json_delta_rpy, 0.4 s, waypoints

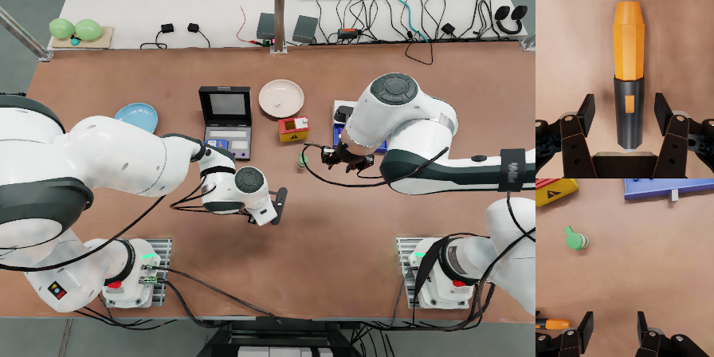R 258 -166 248, 0 1 -100, -23 -97 -1, 50. L 181 88 25, 0 -1 -100, -96 28 0, 63. Camera -11 32 940, 33 2 -95, -1 -100 -3

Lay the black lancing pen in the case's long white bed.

{"right": {"position": {"x": -0.1, "y": -0.3, "z": 0.1}, "rotation": {"roll": 0.0, "pitch": 0.0, "yaw": 0.2}}, "left": {"position": {"x": -1.2, "y": 3.6, "z": 0.0}, "rotation": {"roll": 0.3, "pitch": 0.2, "yaw": 0.1}, "grip": 0.70}}
